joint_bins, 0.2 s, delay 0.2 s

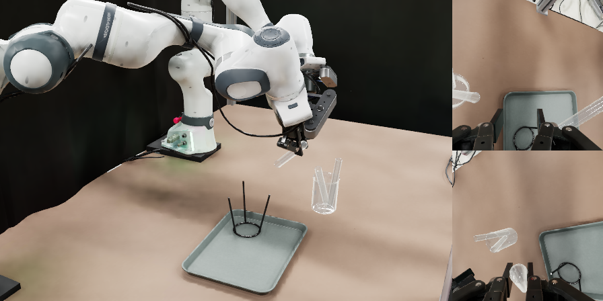R joints 38 35 1 -75 28 129 33, 586 46 308, 4 52 -86, -16 -84 -52, 21. L joints -13 0 -16 -132 -36 158 -4, 546 219 279, 32 -43 -84, 2 -89 46, 46. Camera 954 -1038 767, -43 82 -38, 88 47 0

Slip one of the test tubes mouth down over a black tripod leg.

145 129 118 131 100 125 137 0 126 138 130 144 164 102 104 134
